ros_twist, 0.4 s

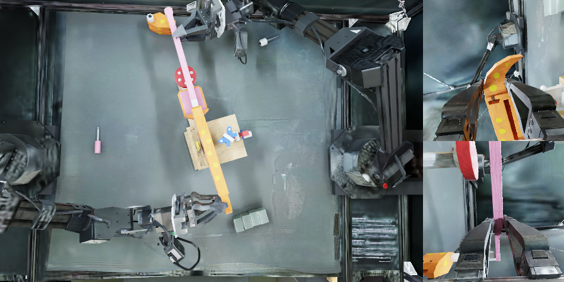R 292 50 159, -53 85 0, 2 1 100, 13. L -92 -54 179, 15 -99 -1, 21 4 -98, 32. Camera 10 10 846, 5 -6 -100, 1 -100 6

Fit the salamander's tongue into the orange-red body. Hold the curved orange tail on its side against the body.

right_twist: {linear: {x: 0.007, y: -0.001, z: -0.002}, angular: {x: -0.01, y: 0.01, z: 0.00}}
right_gripper: {position: 0.000}
left_twist: {linear: {x: -0.002, y: -0.001, z: 0.000}, angular: {x: 0.00, y: 0.00, z: -0.01}}
left_gripper: {position: 0.000}
